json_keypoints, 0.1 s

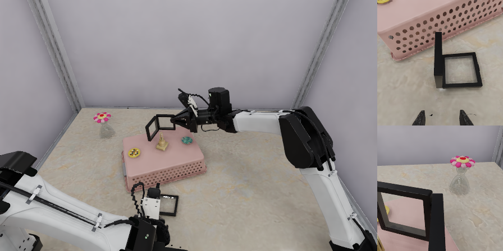R 449 60 166, 8 98 -19, 100 -8 0, 9. L 114 106 76, 81 1 -59, -9 -99 -13, 35. Camera -170 11 650, 77 -1 -64, 0 -100 2
{"right": {"points": [439.8, -57.9, 188.7, 434.4, 60.8, 166.2, 463.8, 58.5, 166.1]}, "left": {"points": [16.4, 105.1, 146.1, 111.2, 78.7, 72.2, 116.1, 133.0, 79.4]}}

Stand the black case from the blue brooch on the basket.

{"right": {"points": [430.7, -53.9, 177.0, 427.0, 65.4, 161.5, 446.9, 64.6, 163.3]}, "left": {"points": [16.4, 105.1, 146.1, 111.5, 79.4, 72.5, 116.2, 132.4, 79.6]}}
